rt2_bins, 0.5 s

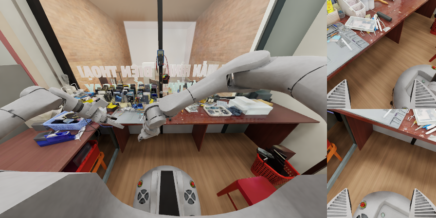R 222 134 126, 45 22 -86, 43 -90 0, 119. L 288 351 198, 44 -47 -77, -73 -69 0, 119. Base. Camera -235 25 618, 87 0 -50, 1 -100 0

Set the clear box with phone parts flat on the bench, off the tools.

0 128 134 130 127 128 128 3 128 128 128 128 128 128 2 128 128 128
